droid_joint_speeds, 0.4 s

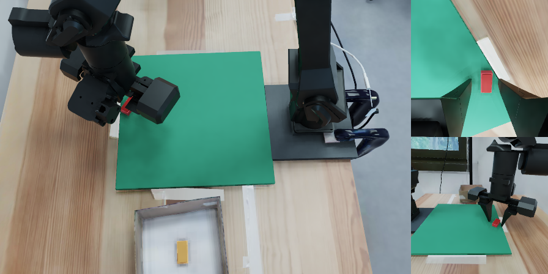R joints -6 106 64 -49 0 -65, 304 -34 14, -3 0 -100, 85 -52 -2, 40. Camera 178 279 574, 0 -40 -92, -100 2 -1

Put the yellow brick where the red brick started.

[0.02, -0.08, 0.07, -0.14, 0.00, 0.02, 0.56]
